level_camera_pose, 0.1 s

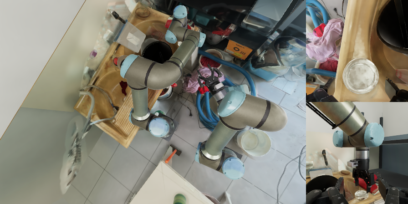R 88 980 332, -46 0 89, 89 0 46, 65. L -35 1144 622, 0 100 0, -92 0 39, 88. Camera 1407, -22 97 13, 97 23 0
R522745333454500589589500546065 L491786406500600500408500539088

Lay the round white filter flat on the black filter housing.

R522745333454500589589500546064 L491795405500600500408500539088
